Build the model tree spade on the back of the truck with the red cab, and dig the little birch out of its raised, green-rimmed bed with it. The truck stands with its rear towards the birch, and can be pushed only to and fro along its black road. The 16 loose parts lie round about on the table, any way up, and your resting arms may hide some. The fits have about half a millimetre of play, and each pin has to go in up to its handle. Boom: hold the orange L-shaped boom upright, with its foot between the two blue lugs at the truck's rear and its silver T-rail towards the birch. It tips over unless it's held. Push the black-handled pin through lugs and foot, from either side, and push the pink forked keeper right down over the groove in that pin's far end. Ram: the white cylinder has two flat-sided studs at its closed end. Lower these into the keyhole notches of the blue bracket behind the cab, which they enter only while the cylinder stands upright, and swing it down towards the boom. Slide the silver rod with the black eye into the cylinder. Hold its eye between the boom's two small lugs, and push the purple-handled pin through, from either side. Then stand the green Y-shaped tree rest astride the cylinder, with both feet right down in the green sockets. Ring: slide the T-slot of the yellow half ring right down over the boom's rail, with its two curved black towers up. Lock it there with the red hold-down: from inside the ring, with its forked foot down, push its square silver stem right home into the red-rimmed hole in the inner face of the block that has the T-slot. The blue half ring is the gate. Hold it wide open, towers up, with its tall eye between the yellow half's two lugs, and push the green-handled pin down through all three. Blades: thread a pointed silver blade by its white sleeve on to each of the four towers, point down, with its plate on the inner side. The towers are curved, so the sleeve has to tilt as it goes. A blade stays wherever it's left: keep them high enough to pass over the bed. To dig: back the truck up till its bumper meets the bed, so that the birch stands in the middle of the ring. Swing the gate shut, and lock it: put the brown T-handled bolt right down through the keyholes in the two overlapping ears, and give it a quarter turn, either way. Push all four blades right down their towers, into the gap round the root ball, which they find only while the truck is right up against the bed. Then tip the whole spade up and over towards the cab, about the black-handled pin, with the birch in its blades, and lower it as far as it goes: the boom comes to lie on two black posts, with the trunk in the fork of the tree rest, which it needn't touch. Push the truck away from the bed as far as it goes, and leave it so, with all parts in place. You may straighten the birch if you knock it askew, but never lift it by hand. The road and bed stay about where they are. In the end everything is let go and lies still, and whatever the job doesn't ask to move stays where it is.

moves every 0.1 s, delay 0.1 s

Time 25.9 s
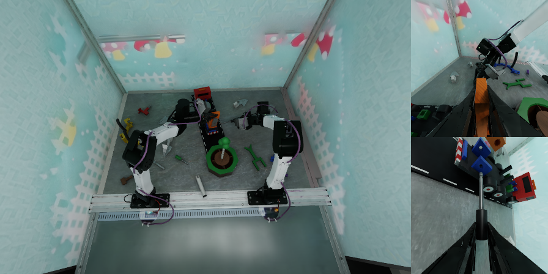C562 R542728402425556536482431571017 L512691387596515525525498403016

R500503500 L499492498505502497490
R500503500 L500492499504501498490
R500503500 L500493499503501499490
R500503500 L500495499
R500503499 L500496499
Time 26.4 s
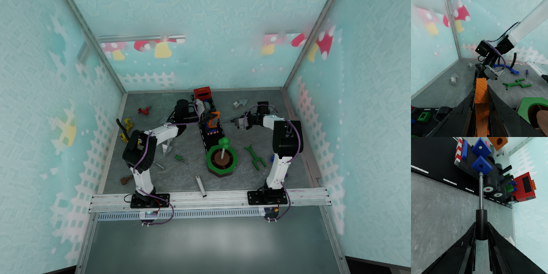C562 R542728402425556536482431570017 L512690386596512524524501403016

R500503499 L500496499
R500503499 L500496500
R500503499 L500496500
R500503499 L500496500
R500503499 L500496500
R500503499 L500500500
R500503499 L500504500
R500502500 L500503500
L500507500
L500510501
L500512501
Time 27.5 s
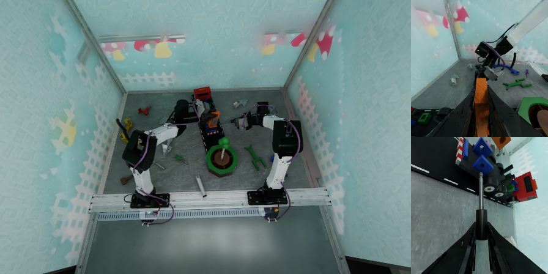C562 R542729402425556535482432571017 L512690386596512524524502403016

L500513501499500499490
L500513501
L500511501
L501508501
L500505501
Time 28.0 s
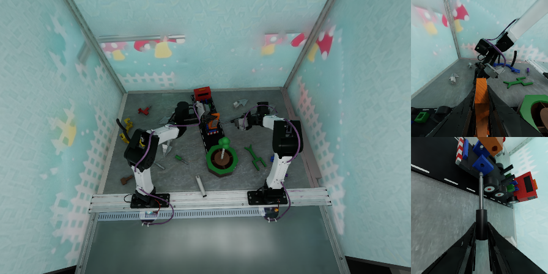C562 R542729402425556535482432571017 L512693386597511523523502403016

L500503501
L500503500
L500504500
L500504500
L500504501
L500504500
L500504500
L500504500
L500503500
